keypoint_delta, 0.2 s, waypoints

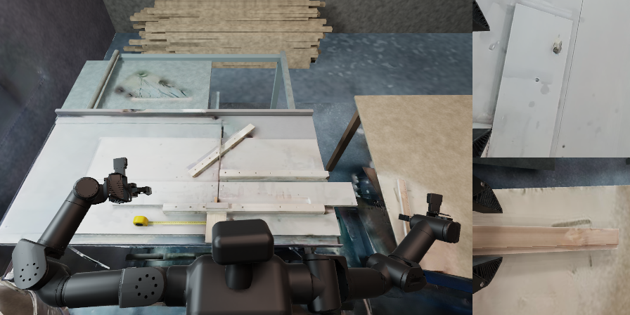R 814 1167 449, 11 87 49, 98 0 -22, 55. L -438 1026 500, -7 94 34, 98 0 19, 108. Camera 1191, 0 83 56, 100 0 0

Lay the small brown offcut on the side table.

R500459503489503494500501505 L500500500500500501500500501
